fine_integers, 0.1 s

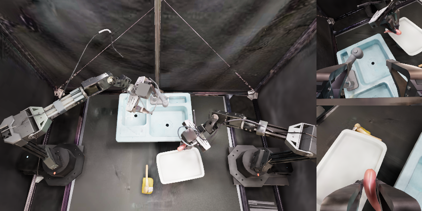R 52 -119 177, -36 54 -76, 82 57 1, 18. L 201 15 306, -11 -69 -72, -92 34 -19, 68. Camera -174 3 1055, 44 -1 -90, 1 -100 1
5211,-11944,17742,-11582,-22045,-4329,1801,20128,1518,30609,13571,-21248,7679,6798

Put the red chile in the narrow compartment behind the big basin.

8862,-11862,17322,-12831,-21517,-4655,1182,18521,2214,29938,13452,-21708,8875,6797
